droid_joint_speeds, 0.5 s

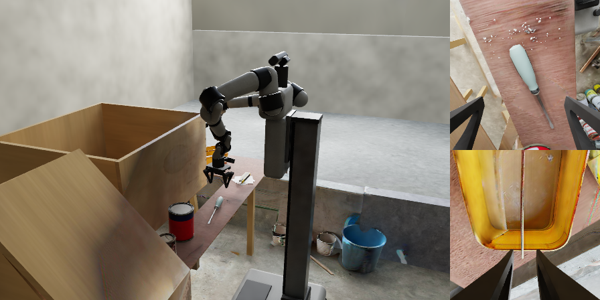R joints -25 55 -25 -95 -20 52 -75, 465 -399 147, 1 0 -100, 77 -64 0, 25. L joints -74 45 -114 -120 18 46 -20, 230 133 115, -1 -1 -100, -97 24 1, 89. Camera -453 1739 919, 35 -87 -34, -93 -38 0

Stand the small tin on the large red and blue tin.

[0.00, 0.00, 0.00, 0.00, 0.00, 0.00, 0.00, 0.71, -0.31, 0.76, -0.21, 0.30, -0.72, -1.03, -0.45, 0.00]
